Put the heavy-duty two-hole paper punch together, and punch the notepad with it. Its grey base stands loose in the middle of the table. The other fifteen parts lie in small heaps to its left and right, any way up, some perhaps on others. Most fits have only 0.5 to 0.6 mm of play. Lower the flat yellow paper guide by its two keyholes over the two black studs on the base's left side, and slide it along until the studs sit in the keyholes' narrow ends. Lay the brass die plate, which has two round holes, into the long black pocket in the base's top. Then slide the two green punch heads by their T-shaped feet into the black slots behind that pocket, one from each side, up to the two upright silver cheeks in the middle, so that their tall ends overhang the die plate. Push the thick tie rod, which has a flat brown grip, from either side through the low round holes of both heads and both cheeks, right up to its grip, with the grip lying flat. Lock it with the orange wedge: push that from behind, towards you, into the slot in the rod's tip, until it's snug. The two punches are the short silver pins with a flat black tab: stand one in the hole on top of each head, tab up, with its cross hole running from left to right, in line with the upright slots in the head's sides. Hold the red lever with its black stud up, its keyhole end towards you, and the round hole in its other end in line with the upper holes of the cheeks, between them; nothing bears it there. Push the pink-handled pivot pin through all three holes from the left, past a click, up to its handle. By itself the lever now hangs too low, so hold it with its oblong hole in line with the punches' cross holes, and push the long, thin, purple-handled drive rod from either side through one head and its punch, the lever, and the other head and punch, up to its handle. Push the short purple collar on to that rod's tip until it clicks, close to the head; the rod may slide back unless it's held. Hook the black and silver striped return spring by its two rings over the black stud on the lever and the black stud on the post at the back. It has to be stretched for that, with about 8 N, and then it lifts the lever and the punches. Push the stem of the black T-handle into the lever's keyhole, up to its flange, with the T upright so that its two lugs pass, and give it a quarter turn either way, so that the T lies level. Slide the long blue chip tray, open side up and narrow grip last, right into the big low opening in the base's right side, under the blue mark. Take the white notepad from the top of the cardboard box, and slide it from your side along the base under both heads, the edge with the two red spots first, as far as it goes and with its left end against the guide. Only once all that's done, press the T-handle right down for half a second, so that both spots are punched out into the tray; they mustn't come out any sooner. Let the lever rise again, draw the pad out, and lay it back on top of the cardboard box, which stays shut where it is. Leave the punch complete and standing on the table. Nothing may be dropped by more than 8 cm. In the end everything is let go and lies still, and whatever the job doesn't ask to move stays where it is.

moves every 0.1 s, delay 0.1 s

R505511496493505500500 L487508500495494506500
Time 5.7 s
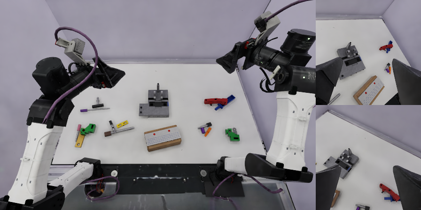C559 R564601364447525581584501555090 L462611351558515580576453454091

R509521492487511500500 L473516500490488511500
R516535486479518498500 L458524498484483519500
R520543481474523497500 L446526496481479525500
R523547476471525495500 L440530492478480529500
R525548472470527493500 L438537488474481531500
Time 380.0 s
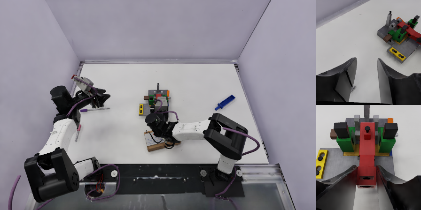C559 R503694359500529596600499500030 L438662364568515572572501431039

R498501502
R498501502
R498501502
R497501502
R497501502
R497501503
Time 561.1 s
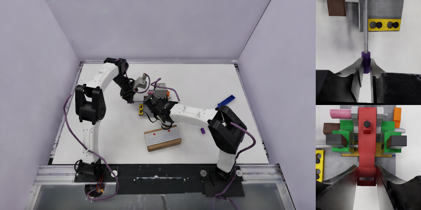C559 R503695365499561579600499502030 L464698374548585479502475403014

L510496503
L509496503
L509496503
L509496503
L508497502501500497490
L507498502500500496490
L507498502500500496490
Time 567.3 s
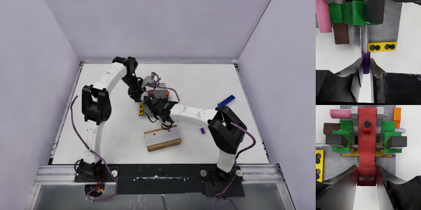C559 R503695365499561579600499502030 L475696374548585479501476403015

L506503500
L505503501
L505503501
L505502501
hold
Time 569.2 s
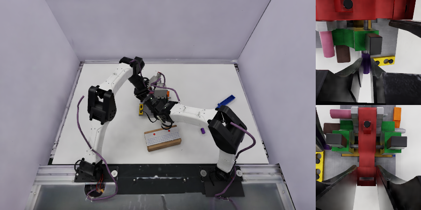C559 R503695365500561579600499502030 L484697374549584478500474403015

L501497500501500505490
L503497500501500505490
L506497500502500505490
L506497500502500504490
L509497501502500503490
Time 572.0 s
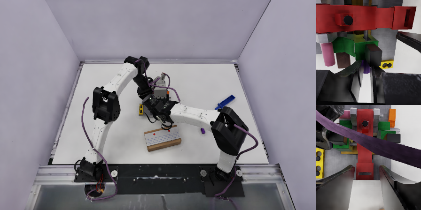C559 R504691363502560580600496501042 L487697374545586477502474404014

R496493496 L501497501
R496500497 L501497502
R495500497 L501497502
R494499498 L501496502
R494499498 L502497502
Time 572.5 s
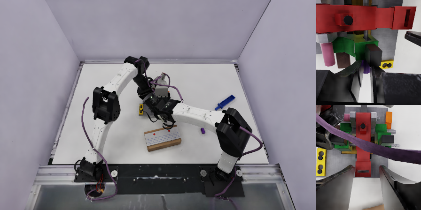C559 R505688362502560580600496501042 L487697374545587477502474404014

R494500498 L502497501
R495501498 L501497501
R497503498 L501497501
R498503498 L502497501
R499502499 L501497501
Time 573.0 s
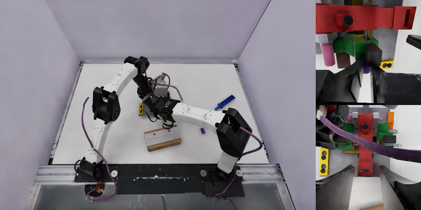C559 R504687362500561580600498501042 L487697374545587477502474404014

L501497502
L501497502
L502497501
L501497502
R525499498495498497492 L501497502
R549497495490496494492 L501497502
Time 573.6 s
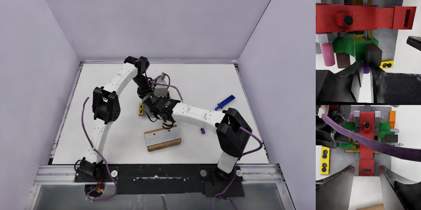C559 R503688362499561579600499502042 L487697374545587477502473404014

R571491488487494493494 L501497502
R585484483487494493500 L501497501
R582485474489492495500 L501497501
R577493466489490495500 L501497501
R573507459488489495500 L501497501
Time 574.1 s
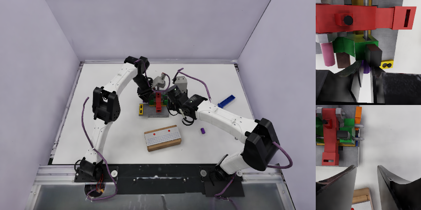C559 R528679358498568573600498504035 L487697374545587477502473404014

R570516456488488495500 L501497501
R563528451489488497500 L501497501
R558535448490488498500 L501497502
R548542449492488499500 L501497501
R540545453493489499500 L501497501
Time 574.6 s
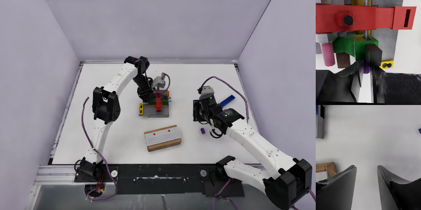C559 R555683342494574567600499510035 L487697374545587477502473404014

R525542469497492500500 L501497501
R515537482501494500500 L501497502
R505533494499496499500 L501497502
R501530501498497498500 L501497501
R499520506499497499500 L501497501
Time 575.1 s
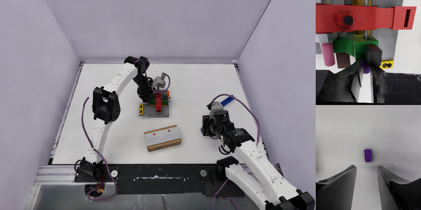C559 R565695331492576564599500513035 L487697374544587477502474404014

R499514506 L501497502
R500510504 L501497502
R500506504 L501497501
R500506503 L501497501
R501506502 L501497501
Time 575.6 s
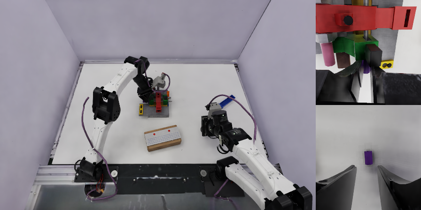C559 R565698332491577563599500514035 L487697374544587477502474404014

R501506501 L501497502
R501505501 L501497501
R500503501 L501497501
L501497501
L501497501
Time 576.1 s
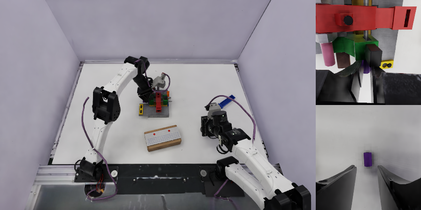C559 R565700333490577564599499516035 L487697374544587477502474404014

L501497501
L501497501
R500509501499497499500 L501497501
R501517502499494499500 L501497501
R501519502499493500500 L501497501
R499517504501494500500 L501497501
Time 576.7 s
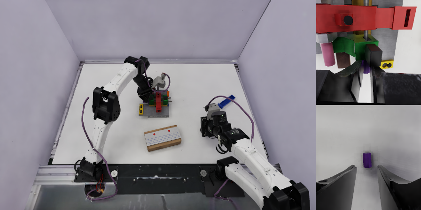C559 R566703332490578562598499518035 L487697374544587477502474404014

R496510507503495501500 L501497501
R495508508503497501500 L501497501
R496505506502498501500 L502497501
R497504506 L501497501
R497504505 L501497501
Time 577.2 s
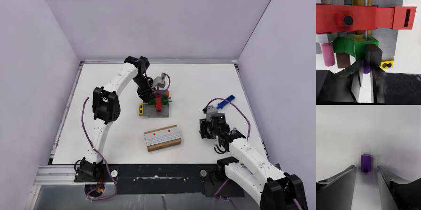C559 R566709333487578561598499521035 L487697374544587477502474404014

R497506504 L502497501
R498508504 L501497501
R498506504 L501497501
R498503504 L501497501
R498500503 L501497501
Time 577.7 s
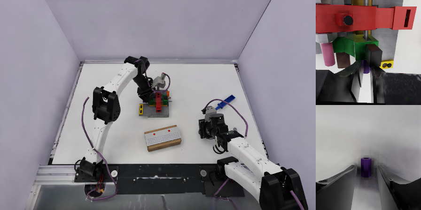C559 R566712334487578561598499522035 L487697374544587477502474404014

R498498503 L501497501
R498499501 L501497501
L502497501
L502497501
L501497501
L501497502
R500500500500500500465 L501497501
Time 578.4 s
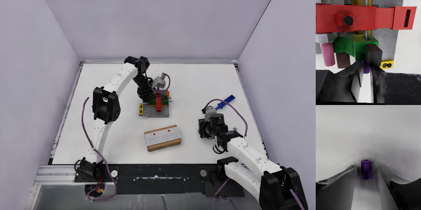C559 R565712335487577562598499522035 L487697374544587477502474404014

R500500500500500500465 L501497501
R500500500500500500477 L502497501
R500500500500500500484 L501497501
R500500500500500500484 L501497501
R500500500500500500484 L501497501
L502497501
L501497501
L501497501
L501497501
L501497501
L501497501
L501497501
L501497501
R500484499 L501497501
R501467497501500500490 L501496501
R493462501502490497490 L501496501
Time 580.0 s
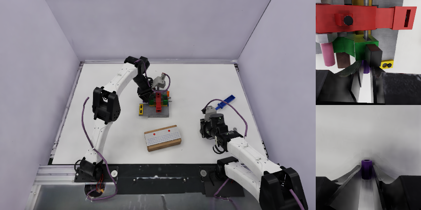C559 R565711334487578562598499522017 L487697374544587477502474404014

R484460508503479494490 L502497501
R475469522508468489490 L501497501
R469477532512461487490 L501497501
R468480539517458486490 L501497501
R467476545521457487490 L501497501
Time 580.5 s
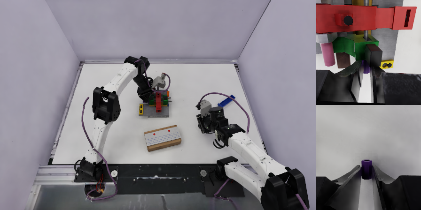C559 R560702339477576561588490546017 L487697374544587477502474404014

R465470548525456488490 L501497501
R464469548527456488490 L502497501
R464471546528457488490 L501496502
R463472545529458488490 L501497501
R469472547530460488490 L502497501
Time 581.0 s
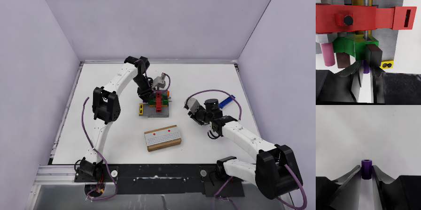C559 R551699353458569559554466577017 L487697374544587477502474404014

R475471549531463488490 L501496502
R476471548532465489490 L501496501
R476471546532467489490 L501497501
R467475535527471492490 L501497502
R458478526523474495490 L501496501
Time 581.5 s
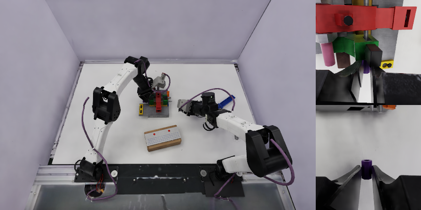C559 R543697367444560557514439578017 L487697374544587477502474404014

R460486518515484498490 L501497501
R464492514510493500490 L501497501
R472498510505497501490 L502496501
R478500508503499501490 L501497501
R486496509 L501496501
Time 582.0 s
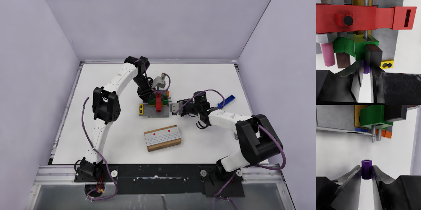C559 R532698370437557553497430572017 L487697374544587477502474404014

R491492509502502502490 L501497501
R495489510503502503490 L501496501
R496488510503502503490 L502497501
R495488509502502502490 L501497501
R496490508501502502490 L501497501
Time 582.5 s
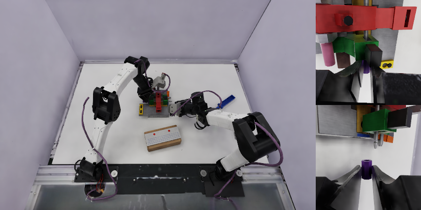C559 R530699371436556553497430571017 L487697374544587477502474404014

R496491507 L501497501
R498496504 L502497501
L501496501
R500502499 L501497501
L501496501
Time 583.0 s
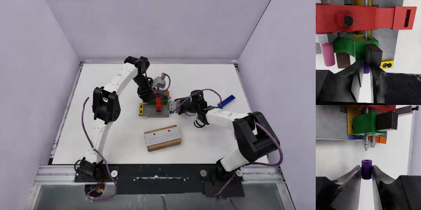C559 R529697373436554555500429570017 L487697374544587477502474404014

L502496501
L501496501
R498501500 L501497501
R495502501500499500490 L502497501
R492503502499498501490 L501496501
R494503502 L502496501
R496501502 L501497501
